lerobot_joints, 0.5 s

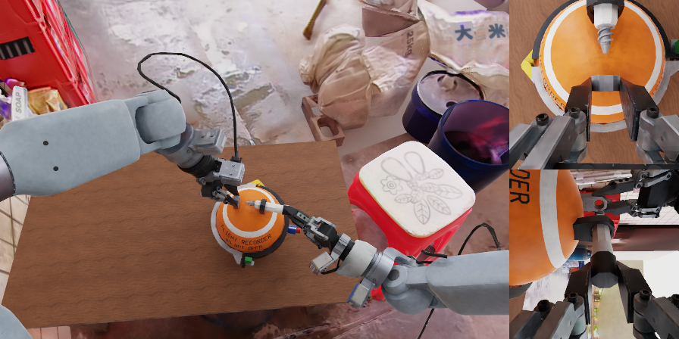R joints 31 29 -123 120 -21 -20 54, 407 -69 648, 65 76 2, -6 2 100, 22. L joints 115 61 -66 -95 -68 6 52, 443 50 650, -12 -40 -91, -96 28 0, 22. Camera 103 31 1381, 50 -4 -87, -8 -100 0
{"right_j1.pos": 30.8, "right_j2.pos": 29.4, "right_j3.pos": -123.3, "right_j4.pos": 119.6, "right_j5.pos": -20.6, "right_j6.pos": -20.4, "right_j7.pos": 54.1, "right_grip.pos": 21, "left_j1.pos": 114.7, "left_j2.pos": 61.1, "left_j3.pos": -66.3, "left_j4.pos": -94.6, "left_j5.pos": -68.2, "left_j6.pos": 6.4, "left_j7.pos": 52.2, "left_grip.pos": 22}

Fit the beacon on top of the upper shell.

{"right_j1.pos": 29.2, "right_j2.pos": 31.0, "right_j3.pos": -120.9, "right_j4.pos": 119.7, "right_j5.pos": -19.5, "right_j6.pos": -21.7, "right_j7.pos": 53.1, "right_grip.pos": 0, "left_j1.pos": 114.7, "left_j2.pos": 61.1, "left_j3.pos": -66.3, "left_j4.pos": -94.6, "left_j5.pos": -68.2, "left_j6.pos": 6.4, "left_j7.pos": 52.2, "left_grip.pos": 0}
